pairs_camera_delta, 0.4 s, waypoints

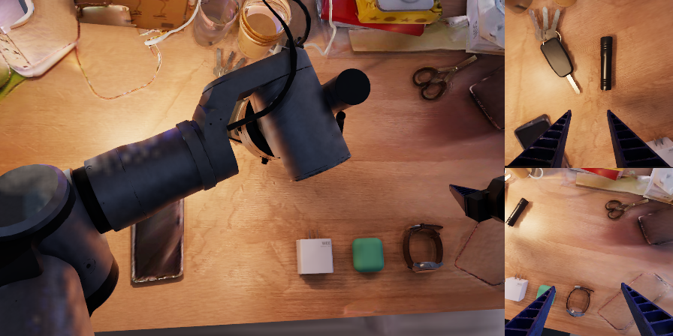R 317 16 770, -29 -22 93, 94 -26 24, 89. L 3 -44 828, -12 0 99, 94 32 12, 49. Camera 871, 19 -20 -96

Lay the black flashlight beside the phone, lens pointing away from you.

R: position x=+0 y=+0 z=+0 rotation rx=-0.1 ry=-0.1 rz=+0.0 grip=+1 | L: position x=+29 y=-9 z=+40 rotation rx=-1.9 ry=-0.9 rz=+0.0 grip=-5
